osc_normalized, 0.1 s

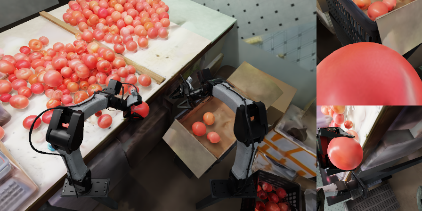R 385 -79 162, -4 87 -50, 3 -50 -87, 98. L 351 103 117, 6 -81 -58, -99 -11 6, 87. Camera -165 27 923, 57 -2 -82, 0 -100 2

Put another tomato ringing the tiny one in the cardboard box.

[-0.003, 0.045, 0.007, 0.005, 0.002, -0.001, -1.00, 0.012, -0.051, -0.001, -0.004, -0.004, -0.003, -0.74]
